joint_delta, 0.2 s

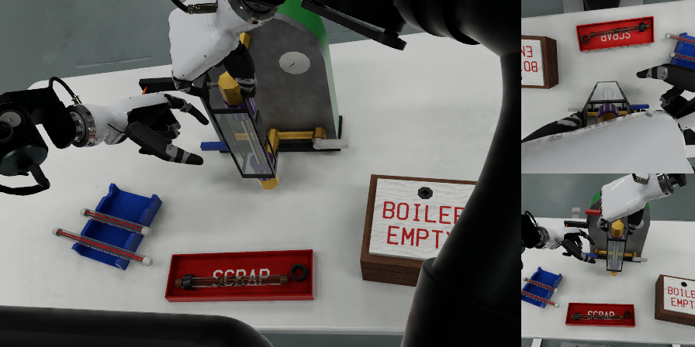R joints 123 -23 -30 74 -91 -8 41, 410 -15 278, -8 2 -100, 5 100 1, 52, tips -42 116 190, -42 183 204, -49 122 152, -69 128 142, -89 134 133. L joints -97 37 22 -101 6 18 17, 423 57 172, 1 -87 -49, 97 13 -20, 78, tips 35 76 197, 39 182 208, 44 111 154, 66 116 149, 87 119 142. Camera 6 -209 714, 53 25 -81, 13 -97 -22

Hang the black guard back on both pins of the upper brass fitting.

R490511501474501496512485t500500500i500501500m500500500 L497534488476472508502507
